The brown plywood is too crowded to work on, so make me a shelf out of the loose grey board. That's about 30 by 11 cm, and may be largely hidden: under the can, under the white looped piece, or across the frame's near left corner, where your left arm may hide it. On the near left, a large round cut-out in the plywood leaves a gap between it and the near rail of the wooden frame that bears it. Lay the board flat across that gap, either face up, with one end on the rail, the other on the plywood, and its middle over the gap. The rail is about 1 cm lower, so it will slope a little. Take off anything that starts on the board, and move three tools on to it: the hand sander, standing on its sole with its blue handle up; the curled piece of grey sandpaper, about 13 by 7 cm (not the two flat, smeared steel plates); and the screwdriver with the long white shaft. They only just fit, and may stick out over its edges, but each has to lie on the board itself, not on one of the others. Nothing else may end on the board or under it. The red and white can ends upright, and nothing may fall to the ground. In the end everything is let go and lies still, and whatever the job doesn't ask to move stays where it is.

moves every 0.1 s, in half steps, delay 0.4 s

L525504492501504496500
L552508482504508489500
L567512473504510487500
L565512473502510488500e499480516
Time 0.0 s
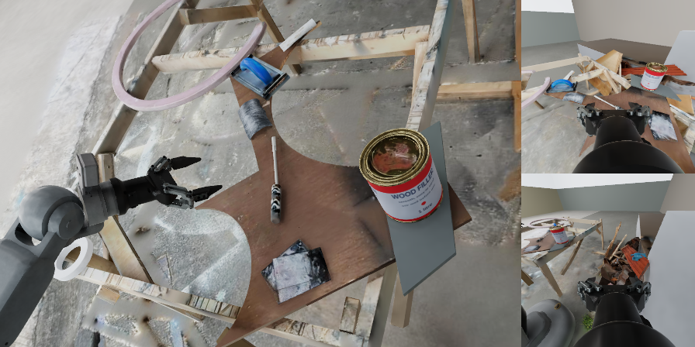C546 R594642222504559580600501494101e510610125 L402641379568559544554501416101e305601268

L565510473502512489500e500476522
L563512474502510489500
L563512474504510487500
L563512474504510489500
L563512476502510489500
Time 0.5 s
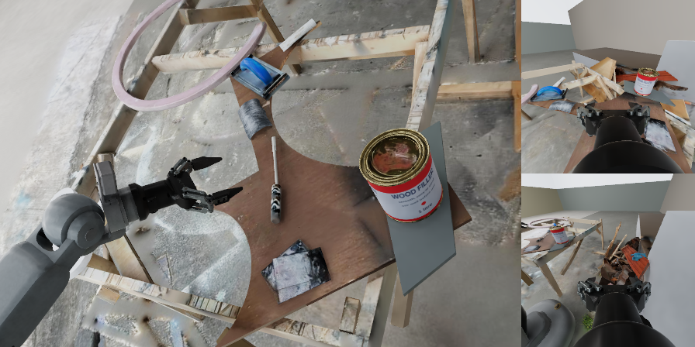C546 R594642222504559580600501494101e510610125 L415642375576550541548500412101e305600270

L565510473502512488500
L563512474502510488500
L561512476504508489500
L563512474504510489500
L563512474502512489500
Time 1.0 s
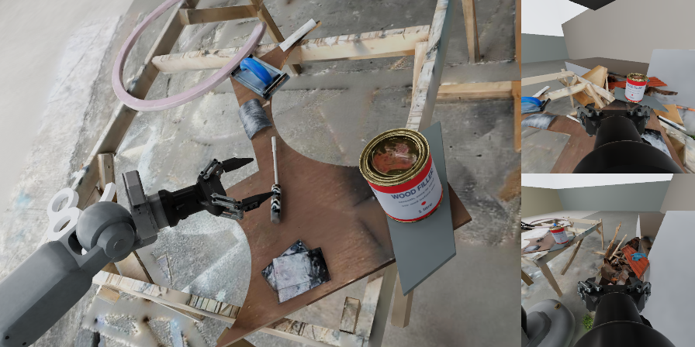C546 R594642222504559580600501494101e510610125 L431644369584540536540499408101e306597278

L561514476502510489500
L559516478502508489500
L559518474502510489500
L559516476502510489500
L532514487501506494500
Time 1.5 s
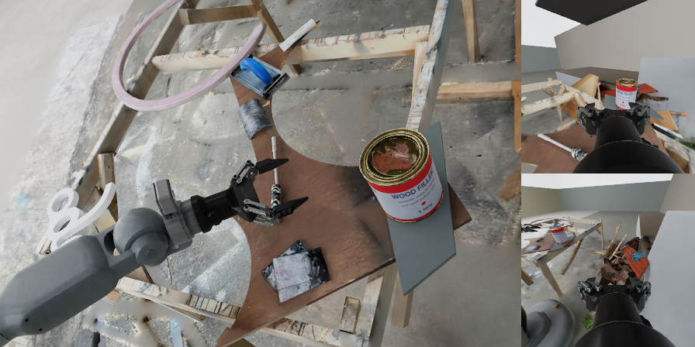C546 R594642222504559580600501494101e510610125 L448645363591529530531499405101e310594291

L528512487501504496500
L533512489501504494500
L538510484501508494500
L517510495
L514508496500502498500
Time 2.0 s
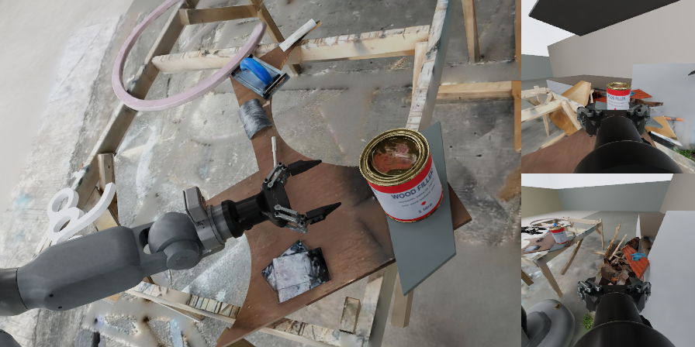C546 R594642222504559580600501494101e510610125 L461647358595519524524499403101e318589306

L517508493501502496500
L519508493
L513508494500502500500
L513506494500502498500
L514506496502502498500
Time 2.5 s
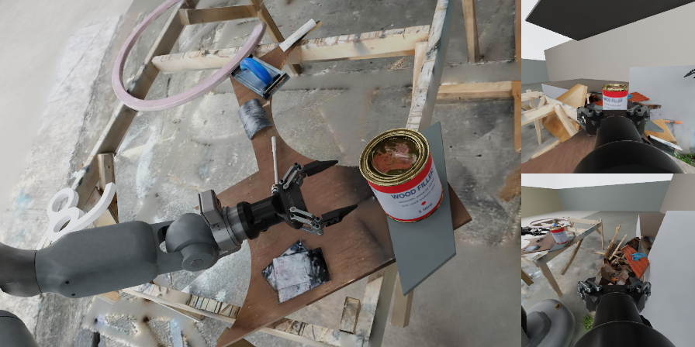C546 R594642222504559580600501494101e510610125 L468648356597514520520499402101e325587315

L514506496502502498500
L510504496
L504504499
L502500500
hold
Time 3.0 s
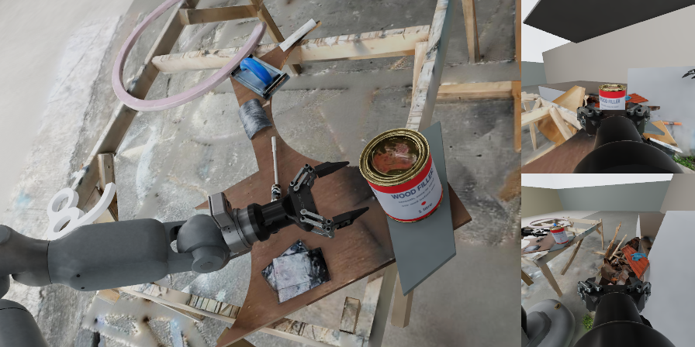C546 R594642222504559580600501494101e510610125 L472649354598511518519500402101e329587320

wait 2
L523504502500502498500
L543506505
L550508508
L548506508502500498500
L529504505e521518515
L513504504e502520502
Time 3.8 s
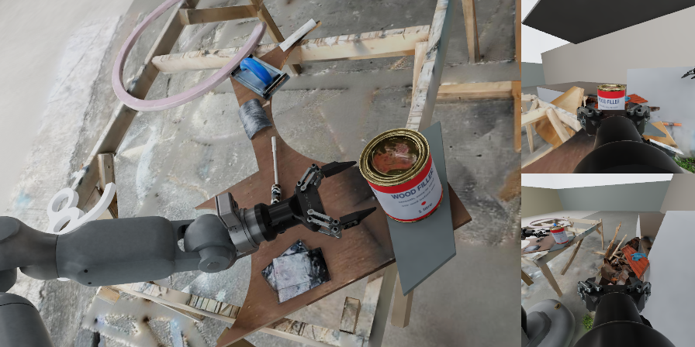C546 R594642222504559580600501494101e510610125 L476650354598511517517500402101e333587323

L507502507
L513500506
L513502504
L513502504
L513502504e505514503
